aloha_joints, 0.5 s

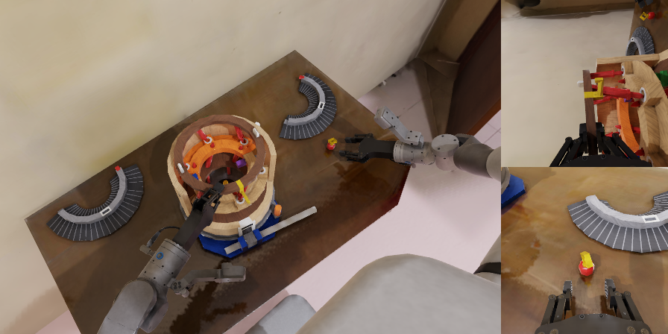R joints -1 69 -52 -56 73 -31 33, 367 -513 37, 80 34 -50, 39 -92 0, 42. L joints -45 40 84 -96 40 -9 18, 406 -105 246, 33 -94 0, 0 0 -100, 11. Camera 130 48 901, 37 -31 -88, -65 -76 0
[-0.787, 0.696, 1.465, -1.667, 0.697, -0.155, 0.319, 0.15, -0.012, 1.211, -0.905, -0.980, 1.280, -0.548, 0.580, 0.58]

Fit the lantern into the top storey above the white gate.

[-0.795, 0.684, 1.474, -1.618, 0.708, -0.211, 0.349, 0.00, -0.012, 1.211, -0.905, -0.980, 1.280, -0.548, 0.580, 0.58]
